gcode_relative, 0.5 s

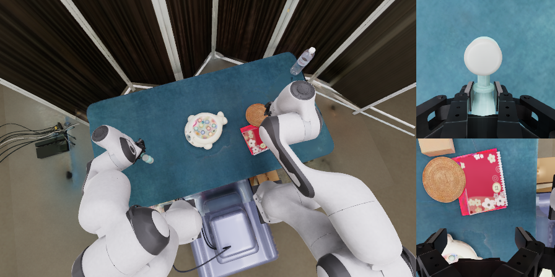R 324 -250 312, -1 0 -100, -100 -1 1, 85. L 346 382 136, -12 -11 -99, -70 72 0, 25. Camera 130 66 1164, 21 -4 -98, -21 -98 0

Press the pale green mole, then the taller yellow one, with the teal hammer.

T2 G91 G1 X-37.7 Y87.1 Z-40.4 A-2.5 B1.8 C-7.1 S13.1
